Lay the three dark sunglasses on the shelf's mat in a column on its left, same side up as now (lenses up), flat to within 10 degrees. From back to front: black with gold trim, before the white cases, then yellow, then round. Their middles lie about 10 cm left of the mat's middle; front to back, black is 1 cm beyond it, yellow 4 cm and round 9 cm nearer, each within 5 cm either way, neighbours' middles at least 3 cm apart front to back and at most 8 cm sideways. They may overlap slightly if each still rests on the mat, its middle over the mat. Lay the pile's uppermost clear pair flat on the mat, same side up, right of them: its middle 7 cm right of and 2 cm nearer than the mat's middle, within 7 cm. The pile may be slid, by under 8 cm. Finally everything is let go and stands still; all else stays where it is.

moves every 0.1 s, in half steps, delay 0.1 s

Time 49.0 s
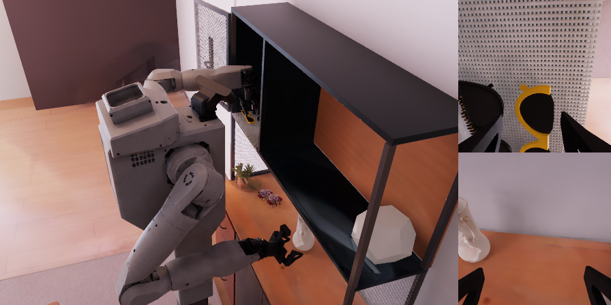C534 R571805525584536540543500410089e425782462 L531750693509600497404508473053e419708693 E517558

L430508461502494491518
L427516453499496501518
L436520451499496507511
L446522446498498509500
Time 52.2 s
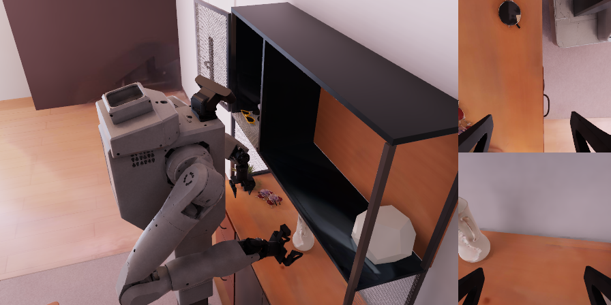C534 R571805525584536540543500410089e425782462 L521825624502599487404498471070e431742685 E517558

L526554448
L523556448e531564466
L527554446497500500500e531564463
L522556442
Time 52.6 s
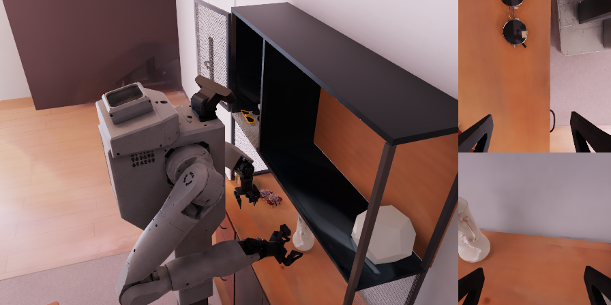C534 R571805525584536540543500410089e425782462 L527835615504599486404500472070e438752680 E517558

L524552446
L530548446497500500500
L533548446
L528550445
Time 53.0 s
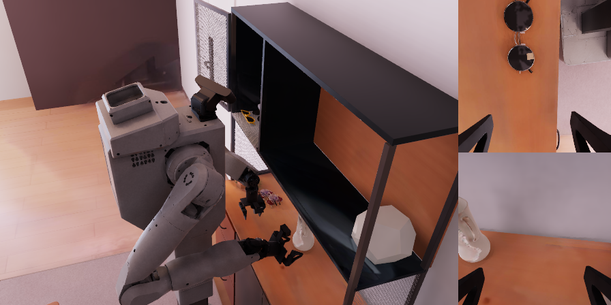C534 R571805525584536540543500410089e425782462 L534844606504599485404500471070e445762674 E517558

L528548445497500500500e529556450
L532546443e526556448
L524546444497498500500
L519540452
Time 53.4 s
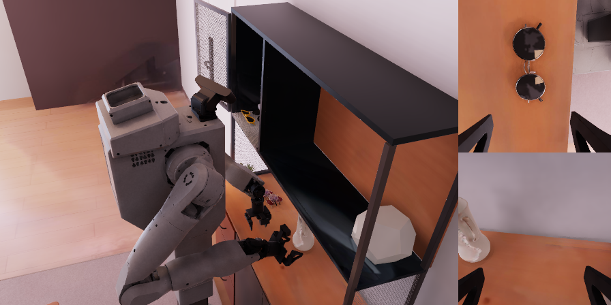C534 R571805525584536540543500410089e425782462 L540853596505599484404500471070e451771665 E517558

L519528464
L509518481
L506516484
L505518486500498500500
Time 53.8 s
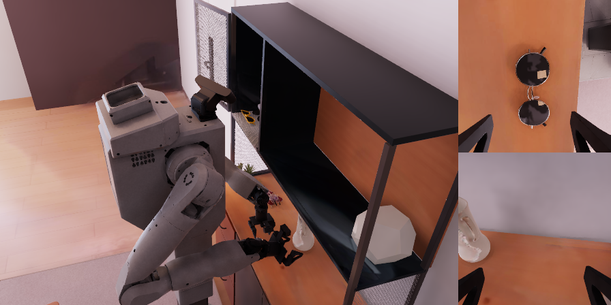C534 R571805525584536540543500410089e425782462 L544857590505598483404500471070e456776659 E517558

L505518486e497522476
L502514483e495522476
L499514483
L499514486
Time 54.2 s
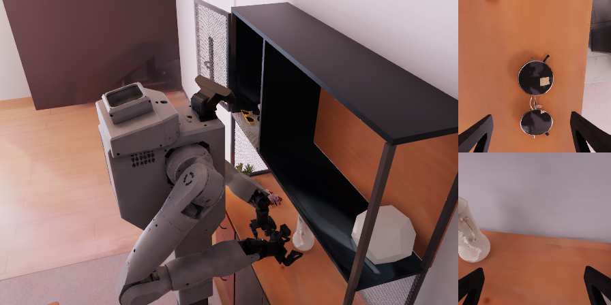C534 R571805525584536540543500410089e425782462 L546860587506598484405501470070e456779656 E517558

L502512489
L505510488
L503506494
L500504497e491510489
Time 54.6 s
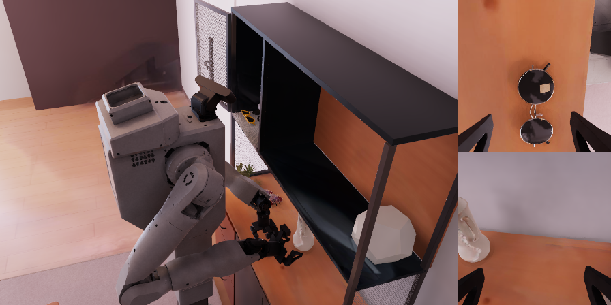C534 R571805525584536540543500410089e425782462 L547861585506598483405500470070e457780654 E517558

L496504502e488508492
L491506498
L491504498
L494504497
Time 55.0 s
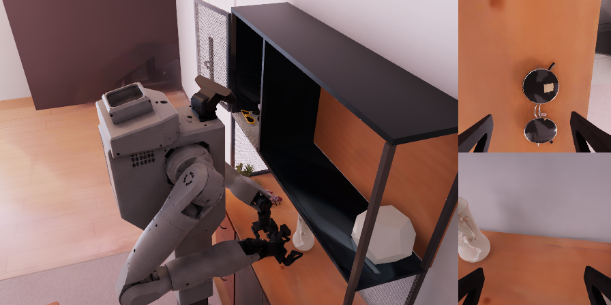C534 R571805525584536540543500410089e425782462 L548861586507599484405501469070e457781653 E517558

L497502500
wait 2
L495520493500498500500
L492540485
L492556482
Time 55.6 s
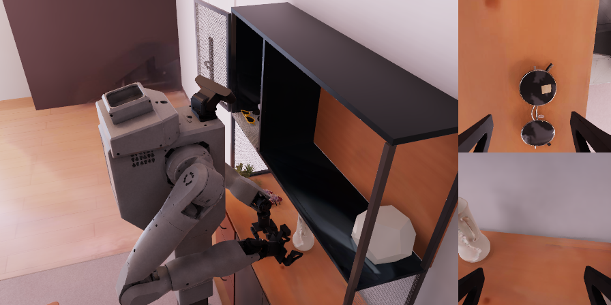C534 R571805525584536540543500410089e425782462 L547864585506599484405501469070e456782652 E517558

L490558481
L497552489e491526465
L500544494e490524467
L497536494
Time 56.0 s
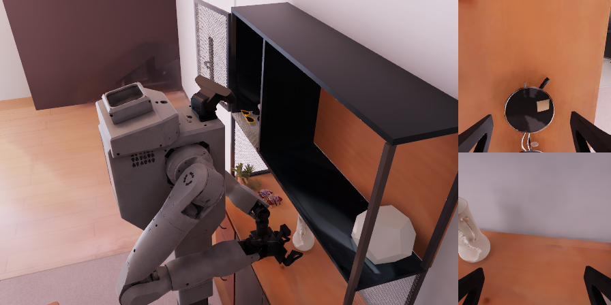C534 R571805525584536540543500410089e425782462 L546874583506599484405501469070e455786646 E517558

L498526496
L504510498499500499495
L506502500499498499495
L506498500500498500492
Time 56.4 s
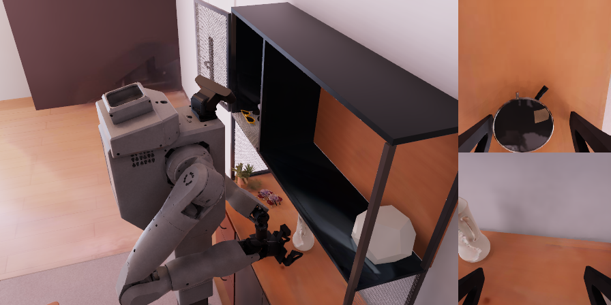C534 R571805525584536540543500410089e425782462 L545879583505598483405500469067e454788643 E517558

L503498500500500500492
L501498499500500500492
L503498500501500499492
L503500500500500500492
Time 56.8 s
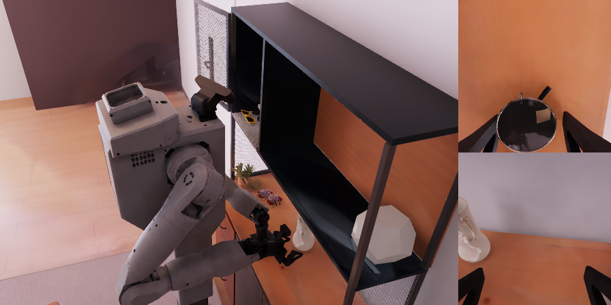C534 R571805525584536540543500410089e425782462 L545879583506598483405500469055e454788643 E517558

L503500500500500500492
L501498499500500500492
L500500500500500500492
L500500500500500500495
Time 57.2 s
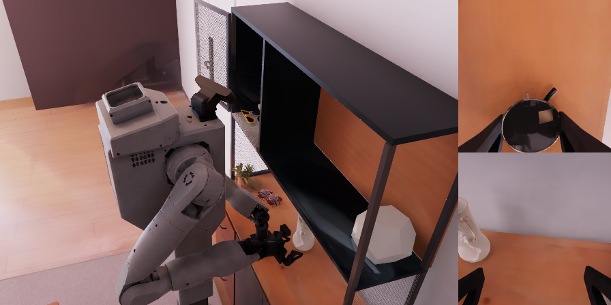C534 R571805525584536540543500410089e425782462 L545879582506598483405500469048e454788643 E517558

L500500500500500500506
L500482500
L500466500
L500444503
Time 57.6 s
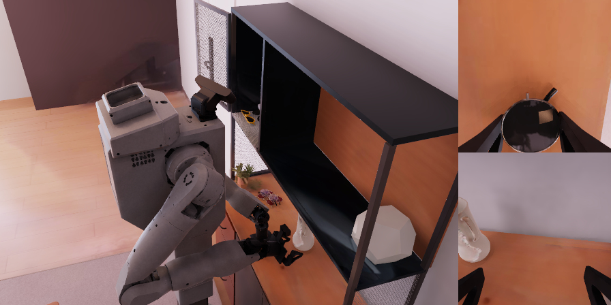C534 R571805525584536540543500410089e425782462 L545877582505598483405500469048e454788643 E517558

L503432508
L502456515e491492513
L502484513e490500502
L499502507
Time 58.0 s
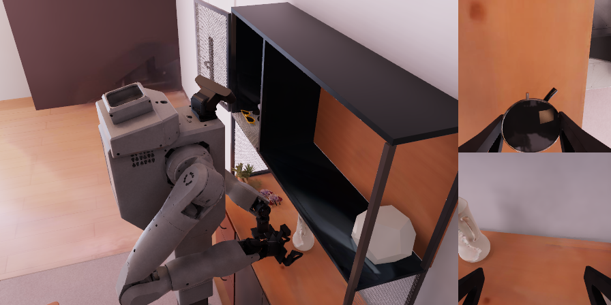C534 R571805525584536540543500410089e425782462 L547866582506598483405501469048e454786647 E517558

L487508496
L490506499
L496502502
hold
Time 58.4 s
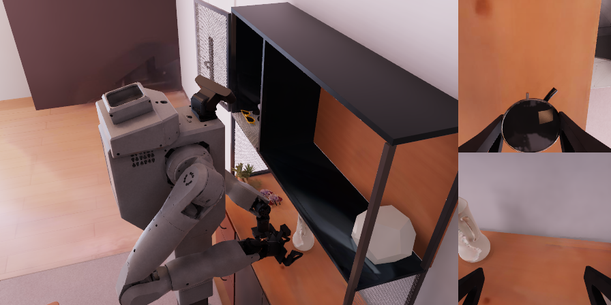C534 R571805525584536540543500410089e425782462 L546867582507598483405501469048e453786647 E517558

hold
L503480521501502499500
L507458544501506496500
L504432571504508493500
L503414589507506490500
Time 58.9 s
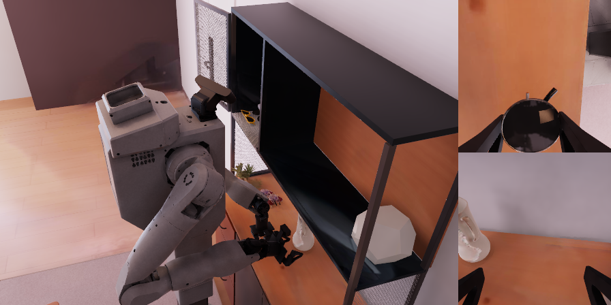C534 R571805525584536540543500410089e425782462 L545863585506598483404500472048e452784650 E517558

L489406593505506491500e453450568
L475408588504506493500e441450563
L456416576505506494500
L437422567504506498500
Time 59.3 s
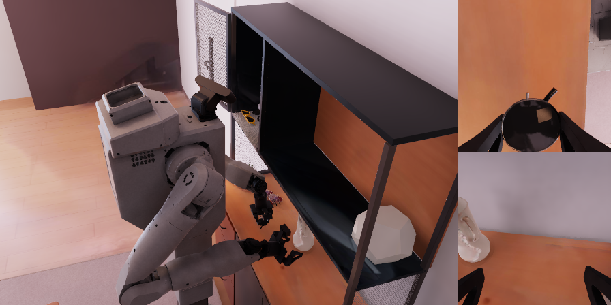C534 R571805525584536540543500410089e425782462 L544844602512598485403508475048e444774663 E517558

L433420563
L437418567503502503500
L441416568
L440414564503502503500e436430542
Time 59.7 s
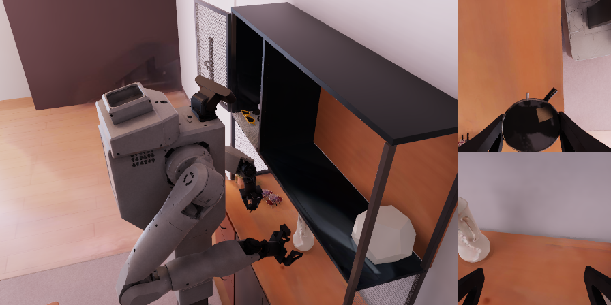C534 R571805525584536540543500410089e425782462 L531829612510598485403506478048e433762674 E517558

L445410567504502504500e438428539
L444416565503500506500
L445418561503500508500
L454410566505500507500
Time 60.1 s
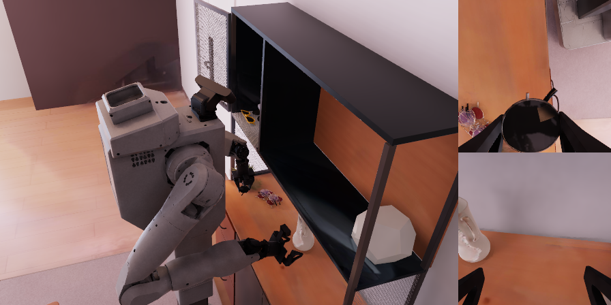C534 R571805525584536540543500410089e425782462 L521812624506599486402503478048e422747681 E517558

L468404574504500504500
L473402575504498504500
L476404578504496504500
L478404575504498504500
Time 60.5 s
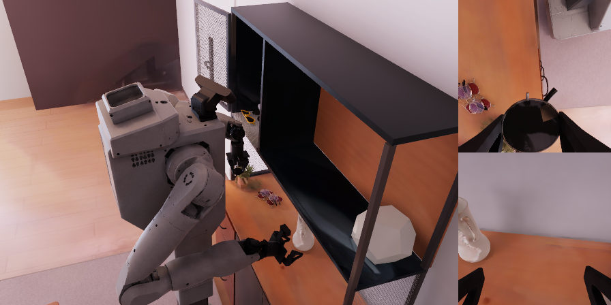C534 R571805525584536540543500410089e425782462 L514794637502599487403499478048e415730687 E517558

L486404579506496503500
L490406583504496501500
L496408585503496500500
L501412592504494498500
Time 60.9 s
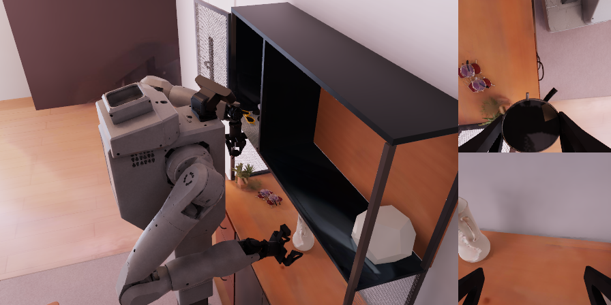C534 R571805525584536540543500410089e425782462 L511776650500599487403496477048e409715689 E517558

L509416594504494496500
L514420596503494494500
L518432591500494494500
L517440585500496494500
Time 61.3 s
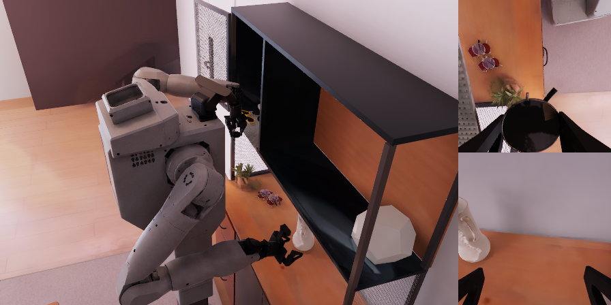C534 R571805525584536540543500410089e425782462 L513760667502599488404499474048e405705689 E517558

L517452574498498496500
L515460564498498496500
L511476539
L509480532497500497500
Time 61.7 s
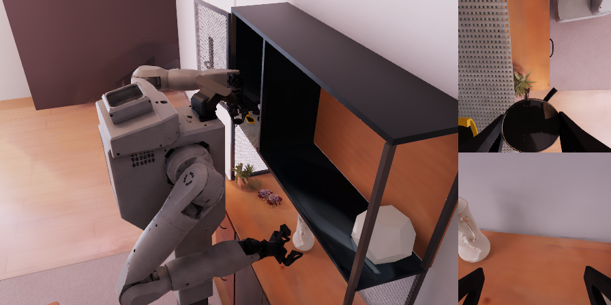C534 R571805525584536540543500410089e425782462 L515752681504599487404500471048e405703690 E517558

L507482531
L510480533
L508484526
L508494521499500499500
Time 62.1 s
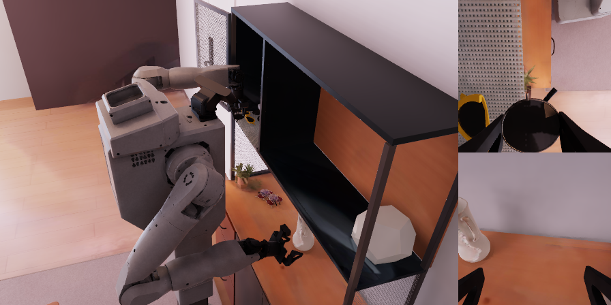C534 R571805525584536540543500410089e425782462 L516749687504599484404500472048e406704690 E517558

L507502519
L505506518
L504504514
L504504514
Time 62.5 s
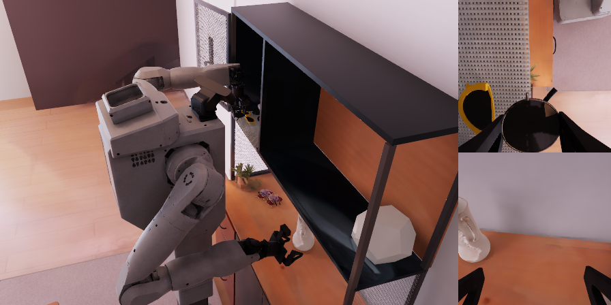C534 R571805525584536540543500410089e425782462 L517749690505599484404500472048e407705690 E517558

L505506515499500499500
L505506512
L503504508
hold
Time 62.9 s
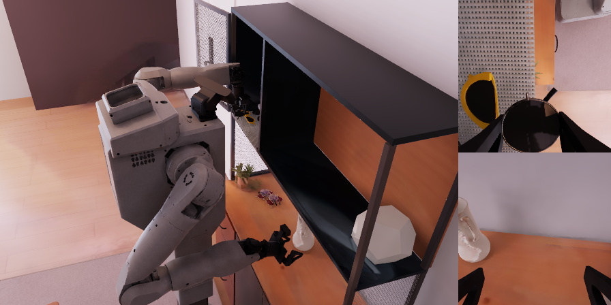C534 R571805525584536540543500410089e425782462 L517749693505598483404500471048e407706690 E517558

hold
hold
L503520500
L503536500
L500534497
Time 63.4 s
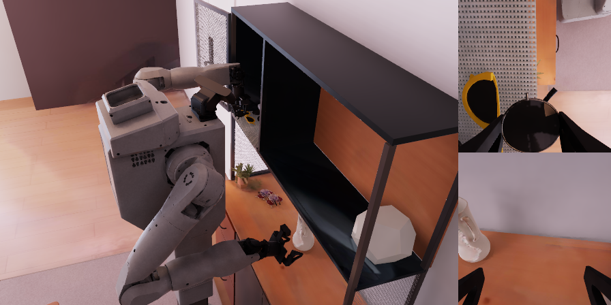C534 R571805525584536540543500410089e425782462 L518750693506598483404501472048e407706690 E517558

L499530499
L501526501
L501526501
L501518501
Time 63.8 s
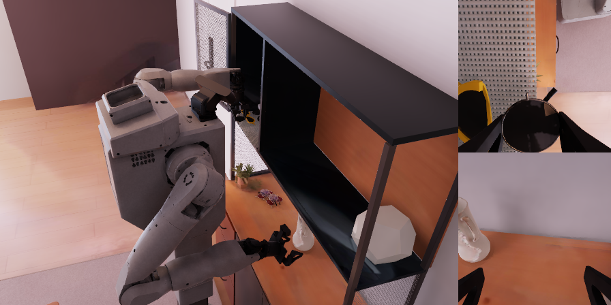C534 R571805525584536540543500410089e425782462 L518756693506598483404501472048e407707690 E517558

L504514501
L511510502
L513510504
L511508502
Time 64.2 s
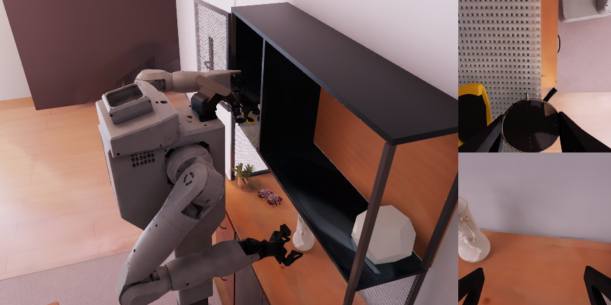C534 R571805525584536540543500410089e425782462 L519759694506598483404501472048e408709690 E517558

L511506502
L513504504
L511500502500502500514
L509500502501502499512
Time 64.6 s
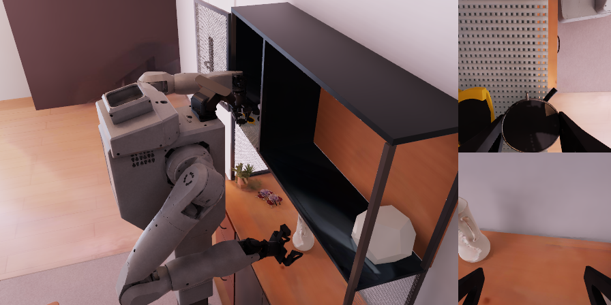C534 R571805525584536540543500410089e425782462 L520760694504598483404499472050e410712690 E517558

L504500501501500499508
hold
hold
hold
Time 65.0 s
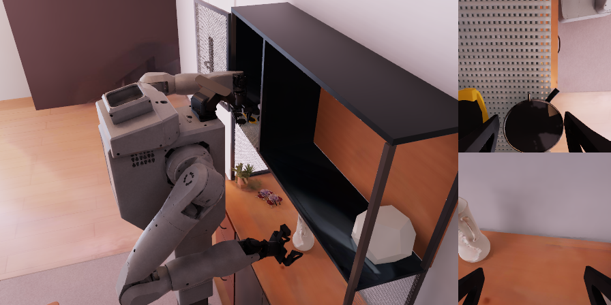C534 R571805525584536540543500410089e425782462 L521760694504598483404499473059e411712691 E517558

hold
hold
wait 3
L500476500
L500452500
